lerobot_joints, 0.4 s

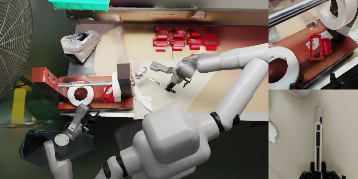R joints -76 121 48 -126 121 43 -26, 262 -170 23, -1 23 -97, 60 -78 -19, 13. L joints 62 57 -56 -133 -43 32 -50, 291 249 143, 44 -63 -64, -81 -58 1, 55. Camera 49 130 1379, 20 -9 -98, -41 -91 0
{"right_j1.pos": -76.1, "right_j2.pos": 121.3, "right_j3.pos": 48.2, "right_j4.pos": -126.2, "right_j5.pos": 121.5, "right_j6.pos": 42.7, "right_j7.pos": -26.4, "right_grip.pos": 18, "left_j1.pos": 62.0, "left_j2.pos": 56.6, "left_j3.pos": -55.6, "left_j4.pos": -133.1, "left_j5.pos": -42.9, "left_j6.pos": 32.1, "left_j7.pos": -49.8, "left_grip.pos": 78}

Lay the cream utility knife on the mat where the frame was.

{"right_j1.pos": -76.6, "right_j2.pos": 121.8, "right_j3.pos": 48.1, "right_j4.pos": -125.9, "right_j5.pos": 121.1, "right_j6.pos": 42.4, "right_j7.pos": -26.2, "right_grip.pos": 9, "left_j1.pos": 63.1, "left_j2.pos": 56.1, "left_j3.pos": -57.4, "left_j4.pos": -132.9, "left_j5.pos": -43.1, "left_j6.pos": 31.8, "left_j7.pos": -50.7, "left_grip.pos": 79}
